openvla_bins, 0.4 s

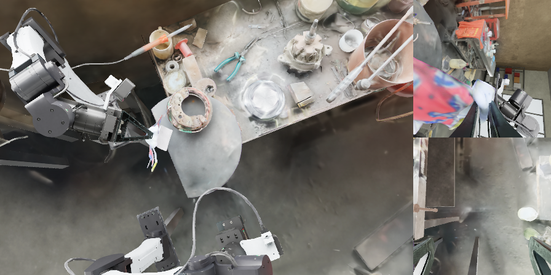R 104 253 747, 46 -7 88, 38 92 -13, 98. L -130 -8 653, 92 25 30, 31 0 -95, 11. Camera 1084, 0 -13 -99

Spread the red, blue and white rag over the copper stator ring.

128 128 128 128 128 128 255 122 116 130 125 129 116 0
